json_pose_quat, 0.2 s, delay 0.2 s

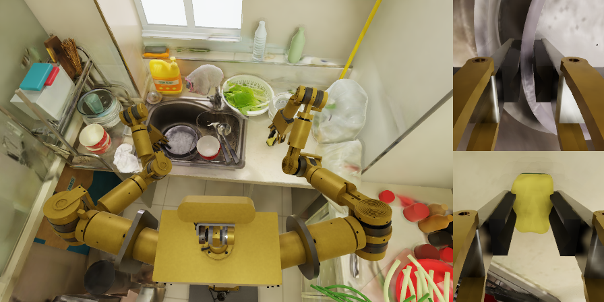R 508 -233 252, 7 11 -99, -87 -47 -11, 27. L 543 327 94, 15 -27 -95, 47 -83 30, 9. Camera -154 -27 1359, 47 2 -88, 3 -100 -1
{"right": {"position": [0.508, -0.233, 0.252], "rotation": [0.064, -0.858, 0.509, -0.001], "gripper": 0.027}, "left": {"position": [0.543, 0.327, 0.094], "rotation": [0.150, 0.955, 0.254, 0.037], "gripper": 0.009}}

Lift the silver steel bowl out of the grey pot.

{"right": {"position": [0.474, -0.248, 0.354], "rotation": [0.093, -0.858, 0.506, 0.000], "gripper": 0.026}, "left": {"position": [0.549, 0.344, 0.166], "rotation": [0.158, 0.952, 0.258, 0.044], "gripper": 0.000}}
